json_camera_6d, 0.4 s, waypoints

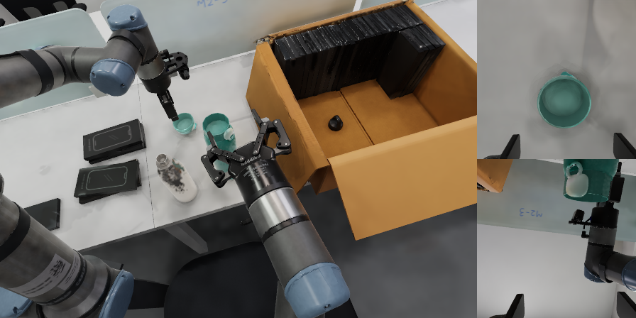R -13 -67 488, -37 -77 51, -90 44 1, 87. L -212 -156 839, 10 48 87, 40 79 -47, 88. Camera 757, -10 -47 -88
{"right": {"position": [-0.013, -0.067, 0.488], "rotation": [0.237, 0.455, 0.858, -0.898, 0.440, 0.015], "gripper": 0.087}, "left": {"position": [-0.212, -0.156, 0.839], "rotation": [0.913, -0.393, 0.110, 0.396, 0.787, -0.474], "gripper": 0.088}}

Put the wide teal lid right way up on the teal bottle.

{"right": {"position": [-0.038, -0.067, 0.498], "rotation": [0.097, 0.470, 0.877, -0.914, 0.390, -0.109], "gripper": 0.087}, "left": {"position": [-0.212, -0.156, 0.838], "rotation": [0.915, -0.388, 0.111, 0.392, 0.790, -0.471], "gripper": 0.088}}
